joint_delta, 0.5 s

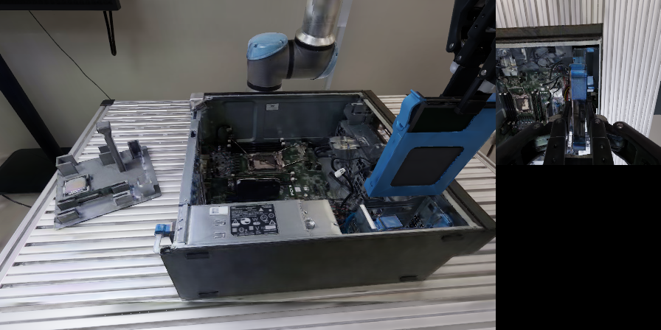R joints 88 -81 77 -87 -90 -269, 566 117 345, 0 0 -100, 100 -5 0, 22. Camera 788 -135 469, -72 8 -69, 9 100 2

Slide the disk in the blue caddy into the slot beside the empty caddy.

R516512515473500496478
